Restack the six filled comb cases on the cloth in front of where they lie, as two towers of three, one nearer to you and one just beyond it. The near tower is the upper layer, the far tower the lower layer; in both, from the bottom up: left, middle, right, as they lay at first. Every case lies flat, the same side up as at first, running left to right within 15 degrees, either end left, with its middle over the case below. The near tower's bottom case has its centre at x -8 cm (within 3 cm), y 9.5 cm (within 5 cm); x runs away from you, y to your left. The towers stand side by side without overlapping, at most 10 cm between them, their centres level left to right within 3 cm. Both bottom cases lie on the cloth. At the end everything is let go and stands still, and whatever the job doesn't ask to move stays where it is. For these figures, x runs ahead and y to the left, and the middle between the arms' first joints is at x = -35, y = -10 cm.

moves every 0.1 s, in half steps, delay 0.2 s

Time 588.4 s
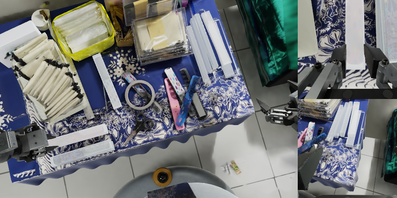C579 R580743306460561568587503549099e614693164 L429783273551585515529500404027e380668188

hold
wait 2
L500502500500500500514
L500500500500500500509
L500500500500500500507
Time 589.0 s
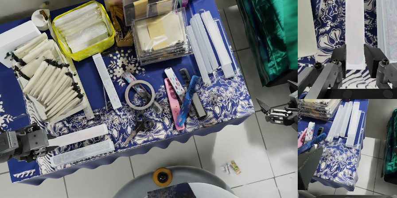C579 R580743306460561568587503549099e614693164 L429784273551585515529500404027e380668189

hold
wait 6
L501486498
L501472498
L501464504500492500500
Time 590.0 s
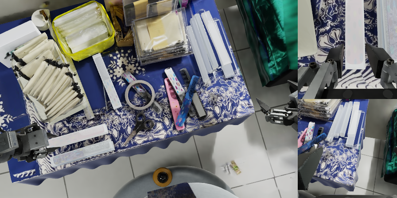C579 R580743306460561568587503549099e614693164 L429784272551585515529499404035e380667188

L504466508500484500500
L514480509502474501500
L524490512502466501500
L539498508498464499500
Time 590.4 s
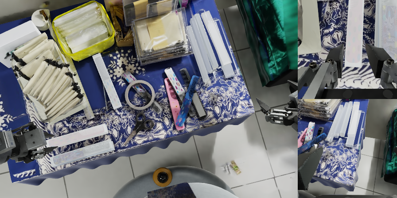C579 R580743306460561568587503549099e614693164 L429778274548585522541500409035e380664185

L545500512499464497500
L553498517501464498500
L555500517500464500500
L569498521499466497505
